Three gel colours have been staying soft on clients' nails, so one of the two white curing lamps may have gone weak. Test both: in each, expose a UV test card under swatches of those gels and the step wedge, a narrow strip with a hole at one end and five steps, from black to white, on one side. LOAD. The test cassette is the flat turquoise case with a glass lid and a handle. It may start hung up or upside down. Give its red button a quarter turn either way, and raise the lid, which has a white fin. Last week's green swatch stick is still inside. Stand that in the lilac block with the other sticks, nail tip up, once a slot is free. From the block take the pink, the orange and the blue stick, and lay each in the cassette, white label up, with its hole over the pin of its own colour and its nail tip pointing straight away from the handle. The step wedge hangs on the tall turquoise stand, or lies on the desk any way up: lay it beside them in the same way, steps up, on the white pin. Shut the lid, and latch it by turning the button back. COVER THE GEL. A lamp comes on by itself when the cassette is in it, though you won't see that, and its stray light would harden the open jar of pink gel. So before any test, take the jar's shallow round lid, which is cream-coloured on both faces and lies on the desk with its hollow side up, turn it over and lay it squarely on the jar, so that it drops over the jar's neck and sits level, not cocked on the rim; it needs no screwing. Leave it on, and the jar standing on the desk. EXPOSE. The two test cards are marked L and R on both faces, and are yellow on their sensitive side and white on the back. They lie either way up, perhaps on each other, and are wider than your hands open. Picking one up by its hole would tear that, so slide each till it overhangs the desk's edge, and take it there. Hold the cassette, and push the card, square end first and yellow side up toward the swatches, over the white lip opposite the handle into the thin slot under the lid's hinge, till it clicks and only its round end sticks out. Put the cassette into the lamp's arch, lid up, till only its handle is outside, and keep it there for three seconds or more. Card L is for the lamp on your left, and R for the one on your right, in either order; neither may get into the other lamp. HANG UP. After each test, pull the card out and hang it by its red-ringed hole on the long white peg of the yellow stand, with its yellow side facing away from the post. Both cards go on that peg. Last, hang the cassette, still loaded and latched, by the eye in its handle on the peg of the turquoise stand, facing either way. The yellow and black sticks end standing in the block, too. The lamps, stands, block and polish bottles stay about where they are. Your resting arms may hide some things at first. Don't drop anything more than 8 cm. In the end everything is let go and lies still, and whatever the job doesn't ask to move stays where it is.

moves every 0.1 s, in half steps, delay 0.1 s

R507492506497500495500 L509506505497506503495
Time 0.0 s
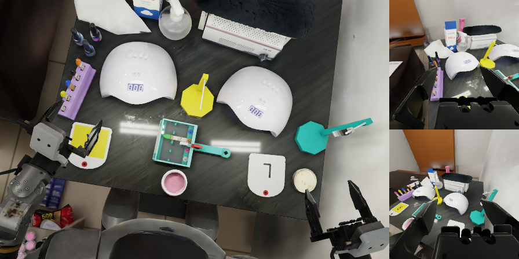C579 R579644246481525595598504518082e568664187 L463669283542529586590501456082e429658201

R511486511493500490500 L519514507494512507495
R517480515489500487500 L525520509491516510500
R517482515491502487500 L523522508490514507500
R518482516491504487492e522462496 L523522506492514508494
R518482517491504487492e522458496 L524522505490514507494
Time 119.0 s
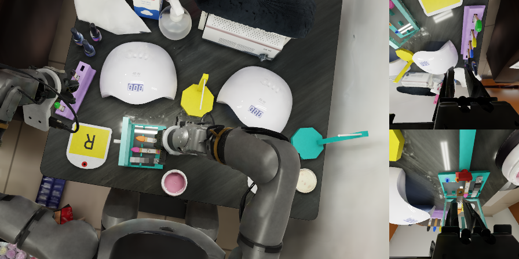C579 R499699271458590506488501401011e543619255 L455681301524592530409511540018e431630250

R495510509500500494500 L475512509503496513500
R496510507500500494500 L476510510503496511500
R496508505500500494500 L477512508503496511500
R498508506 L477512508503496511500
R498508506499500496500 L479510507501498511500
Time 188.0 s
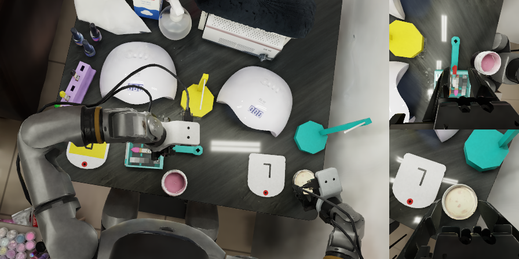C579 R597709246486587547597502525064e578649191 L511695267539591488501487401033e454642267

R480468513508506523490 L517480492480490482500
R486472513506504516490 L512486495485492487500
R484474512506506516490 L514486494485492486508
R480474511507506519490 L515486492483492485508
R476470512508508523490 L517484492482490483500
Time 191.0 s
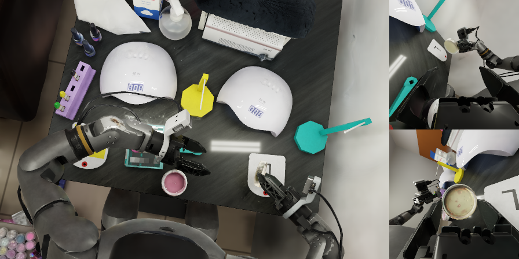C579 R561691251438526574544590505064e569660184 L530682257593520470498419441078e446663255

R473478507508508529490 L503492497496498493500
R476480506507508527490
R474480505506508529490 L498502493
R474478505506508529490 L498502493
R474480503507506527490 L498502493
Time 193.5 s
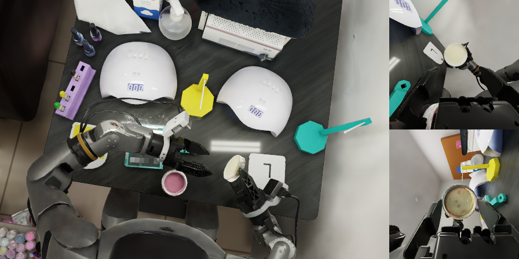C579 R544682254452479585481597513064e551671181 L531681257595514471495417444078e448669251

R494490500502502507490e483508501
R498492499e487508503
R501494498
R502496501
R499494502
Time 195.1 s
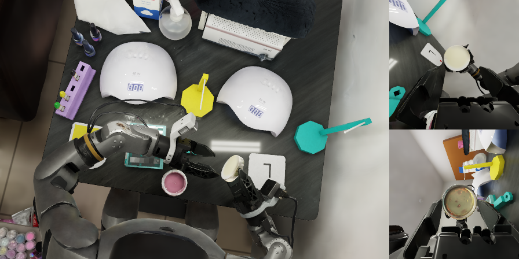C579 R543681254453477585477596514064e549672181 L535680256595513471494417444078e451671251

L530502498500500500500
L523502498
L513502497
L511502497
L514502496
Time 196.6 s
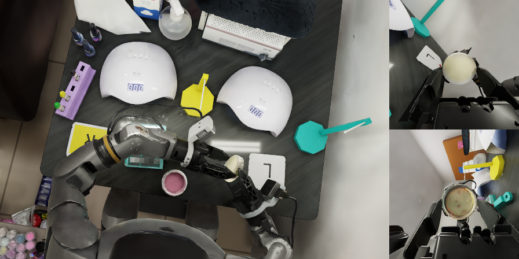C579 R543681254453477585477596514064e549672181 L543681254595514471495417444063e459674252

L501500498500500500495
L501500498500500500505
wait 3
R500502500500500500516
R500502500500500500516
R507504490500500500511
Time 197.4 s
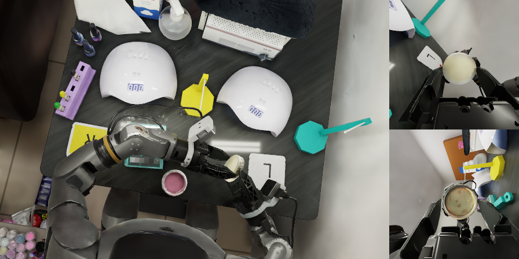C579 R543681254454476585477596514073e549672181 L543681255595514472496417444063e459674252

R512508480
R516512473
R516510471
R518510472
R518510472
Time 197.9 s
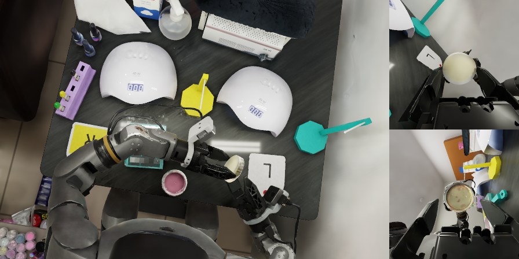C579 R545682251454476585477596515079e550671180 L543681254595514472496417444063e459674252

R513508483 L490504499512508503500
R507506491 L478510498525518507500
R503504497 L469516498536524512500
R503504497 L468518495537524515500
R509510505491496487500 L468518495536524514500
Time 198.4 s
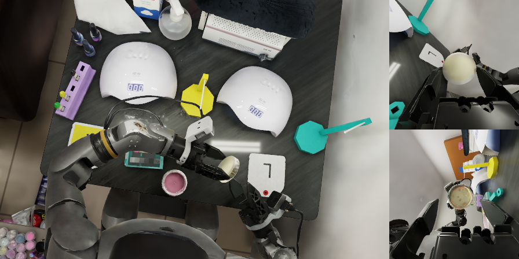C579 R547683247453476585477596515079e552669179 L540682254591521464492425434063e457670255

R515516513485490473500 L469518498536524514500
R515512514490490476500 L479514500526516511500
R516508517492490477496 L479512502526516511500
R517514519487490472500 L474512503530518512500
R515512514488492476500 L478510506525514509500
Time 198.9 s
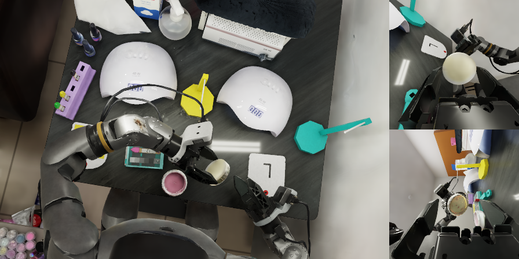C579 R549686250444491582492600505077e556668181 L534684252582536456485439423063e456665259

R517508515488492476500 L478512504524514511500
R517508519487490472500 L476512506530518512500
R516506517492492477500 L479510509526514511500
R516506517490492476494 L477512508526514511500
R520510518488490470494 L473512509530516512500
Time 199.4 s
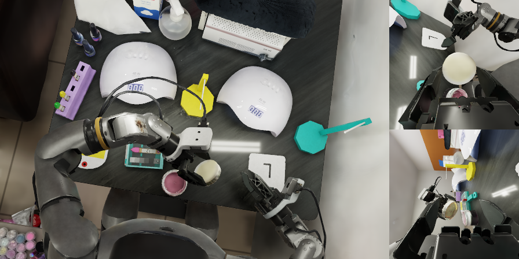C579 R552689253438511577511599494074e562667184 L529686252573549452478451416063e455659262

R517506515492492477500 L478508511524512511500
R516506517492492477500 L476508510526514511500
R521510520488490470500 L472510513530518512500
R518506516490494476500 L478508512524514511500
R518506516490494476494 L478510512524514511500
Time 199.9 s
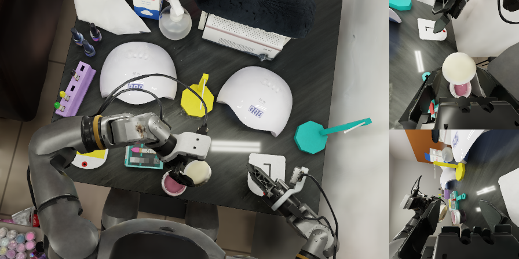C579 R555692256436532570533594487070e568665188 L524687251562563453469464412063e454654264

R520508518489492472494 L473510513530516512500
R516504517492492477500 L477508514526514509500
R517506515490492476500 L477510516526514511500
R520508516489490472500 L474510518528516512500
R518504516492492477500 L478508519526512511500
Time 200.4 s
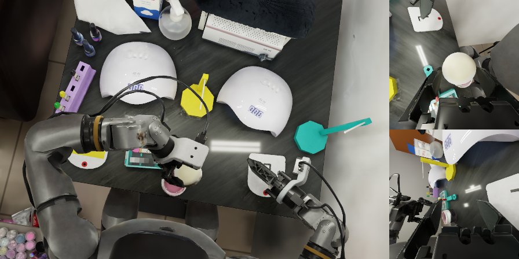C579 R557694258439548563548586482065e571663192 L519689251552573455461473412063e454650266

R517508513490494476494 L477510516524512511500
R520508516489492472494 L472512517528514512500
R518504516492492475500 L476510518526514509500
R519506514491492475500 L476512518526514509500
R521506514489492472500 L474512520528516510500
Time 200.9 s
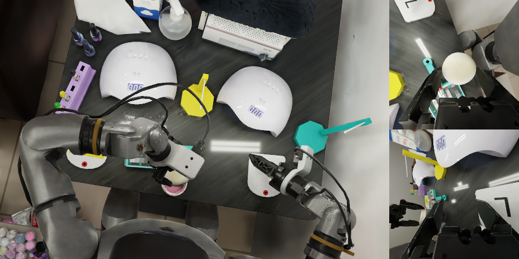C579 R561697260445564553566573480060e575661198 L513691251539583461450483415063e453646267

R520502516492494475500 L478512521526514509500
R519504514492494475494 L478512521525514509500
R519504514491494475495e514478523 L477514523526514509500
R520502516493492473500e516476525 L478512521526516509500
R518504516494494476500 L480512521525514509500
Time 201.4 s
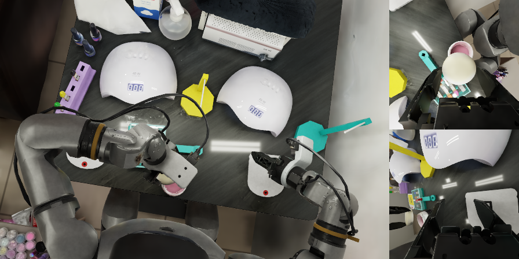C579 R564699262457580542582554480055e577658204 L507694252526592470439492421063e453642267

R516504517496494478500 L480512521523512506500
R518500516496494478500 L481510522521510506500
R519500514495496480500 L486508521521510506500
R516498511496498486500 L492504521516506502500
R516496511496498484495 L499502518511502499500
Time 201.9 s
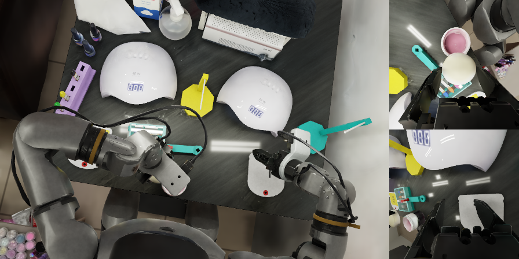C579 R566702264468588535590540482055e579656208 L502696253517596478431496428063e454640268

R517496513497496481495e508482517 L503498518509498498500
R519498514498494479500e507482519 L505498518507498498500
R517498515497496481500 L505498518507498498500
R510496515499498487500 L505498518507498498500
R511494513499498487500 L504498516507498498500
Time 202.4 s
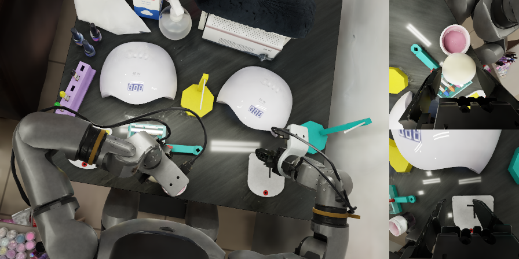C579 R569703264478593529595527484050e580654211 L502697254517596480430497428063e454639268

R513494514500496485500 L504498509
R512494516500496484500 L502498507
R515496514499496483500 L501500504
R515496514499496483500
R514496516499496483500
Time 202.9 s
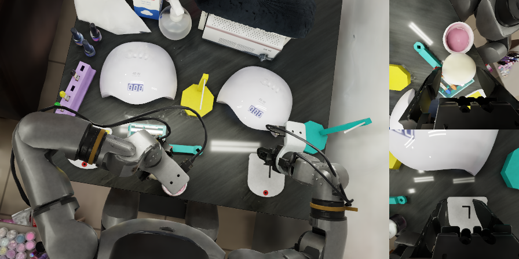C579 R571704265487596525598516487050e580654214 L502696255517597482431499428063e454639268

R515496514497496482500e503486519
R517496515497496481500e503484519
R515496513497496482500
R515496514499498483500
R513492514501500490500
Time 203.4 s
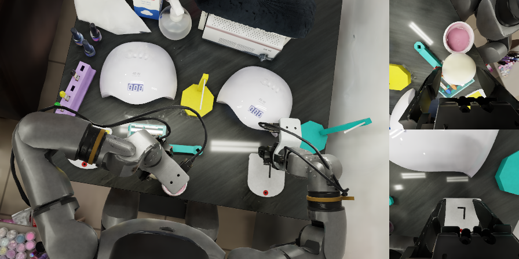C579 R573705266498598520600503492050e580652218 L502696255518597482431499428063e454639268

R505492512
R504490514
R504488516507500498500
R504488516507500498500
R504490514
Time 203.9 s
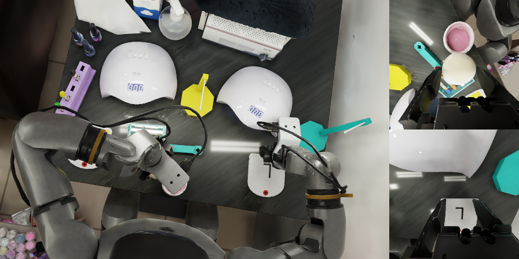C579 R573705266501598519600501492050e579652219 L502696255518597482431499428063e454639268

R503492511
R503494505
R501498502
hold
hold
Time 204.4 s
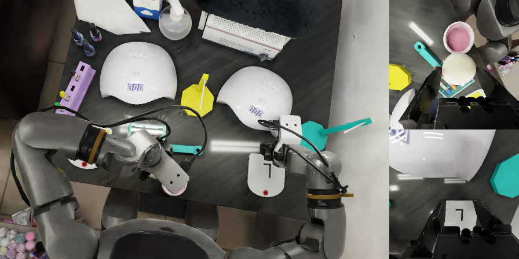C579 R573704267501598521600501492050e579652219 L502696255518597482431499428063e453639268

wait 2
R502512499 L503500497495500496500
R505524497500502500500 L506500493492500492500
R506534493 L509502490489500489500
R505536491498504501500 L511500489489502487500
R506536493 L513500491489502487500
R504526495 L510498494492502492500
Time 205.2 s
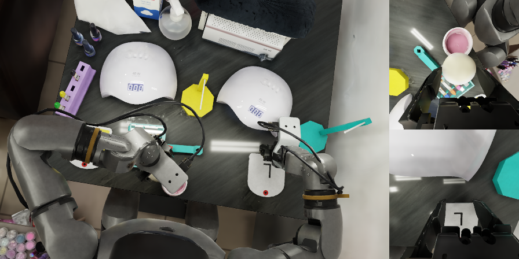C579 R574709267501598522600501491050e579654218 L503697253524594476431499428063e451641266

R504518495 L513498489485502486500
R500514494 L517500482477500477500
R498516491 L523500475474500474500
R497514489 L527498476478502475500
R497510482 L527496478488502484500
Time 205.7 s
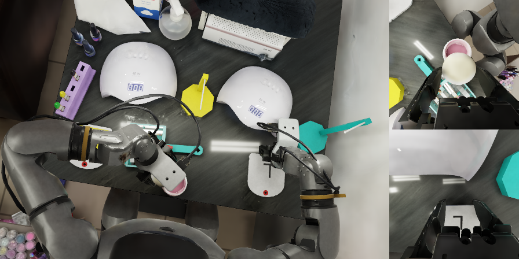C579 R575712267502598522599500490050e578655218 L506698251535587465432498427063e447645264

R496506478 L524496480494502492500
R497502474 L519496483
R495500472 L513498483499502502500
R492500469 L511498482503500505500
R492500469 L509498484506500508500
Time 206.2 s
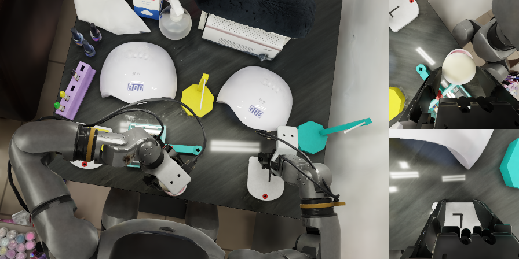C579 R575713261502598521599500490050e579655213 L511699248539584462430500428063e450647265

R495500480 L503498488504500507500
R495500480 L503500490507500510500
R496502478 L503502490512500516500
R496502476 L503504490514500516500
R496502476 L498506491512500516500
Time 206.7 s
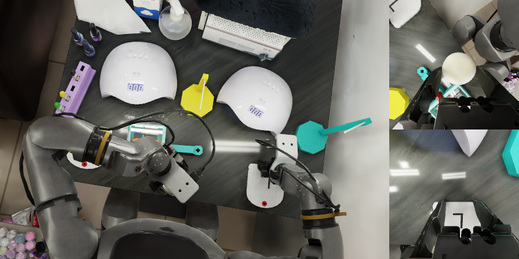C579 R574713257502598522599500490050e580654208 L513699246533589469430501429063e456647267

R496502478 L498506493510498515500
R496502476 L498508493510498515500
R495502480 L497504495507498512500
R497502481 L497502495507500510500
R497502482 L497502495507500510500
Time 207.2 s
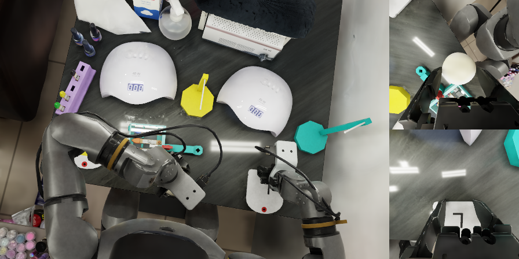C579 R574713253502597522599500490050e580653205 L513700245525594477431500428063e464648269

R497504482e495506488 L499502498509500511500
R497504482e495508488 L497502497507500510500
R497504481 L497502497507500510500
R500504484 L497502497506500508500
R499504483 L498502499505500505515
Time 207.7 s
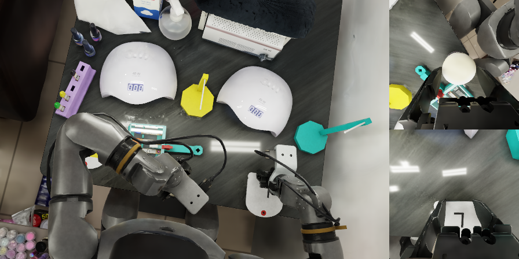C579 R573713251501597522599501490050e579653202 L513701245519597483430501428063e469648269

R499504483 L496502499501500504515
R499504481 L497500497499500504510
R500504479 L495500496e503482503
R498504479 L495500495e505480504
R497504481 L496502493
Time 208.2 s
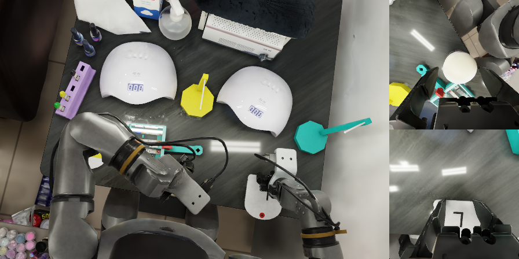C579 R573713249502597523599501489050e579653200 L513701245517597485431501428077e471648269

R497504481 L497502495
R498506485
R499504487
R501504490
R501504490
